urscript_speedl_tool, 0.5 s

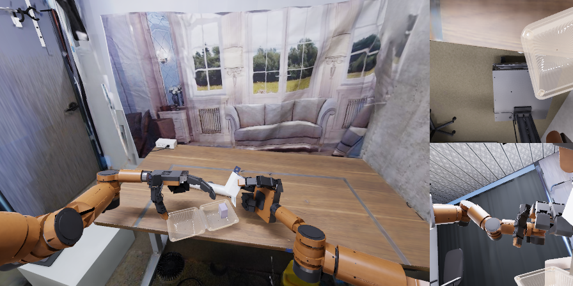R 90 508 594, -90 -42 -8, 40 -77 -50, 57, tips -86 -66 154, -125 -146 142, -98 -161 139, -37 -90 43, -19 -109 36. L -133 558 503, 11 77 -63, 76 35 55, 151, tips -95 46 167, -184 208 114, -159 231 110, -37 90 42, -18 109 35. Base. Camera 695, 0 47 88, 100 -1 0

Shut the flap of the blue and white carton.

speedl(in_tool([-0.012, 0.021, 0.004, -0.07, -0.13, -0.01]), a=5) # right
rq_move(164) # right
set_thumb([0.000, 0.000, 0.000]) # right
set_index([0.000, 0.000, 0.000]) # right
set_middle([0.000, 0.000, 0.000]) # right
set_ring([0.000, 0.000, 0.000]) # right
set_little([0.000, 0.000, 0.000]) # right
speedl(in_tool([-0.011, -0.003, -0.010, -0.04, -0.01, 0.01]), a=5) # left
rq_move(0) # left
set_thumb([0.000, 0.000, 0.000]) # left
set_index([0.000, 0.000, 0.000]) # left
set_middle([0.000, 0.000, 0.000]) # left
set_ring([0.000, 0.000, 0.000]) # left
set_little([0.000, 0.000, 0.000]) # left
set_base([0.000, 0.000, 0.000])
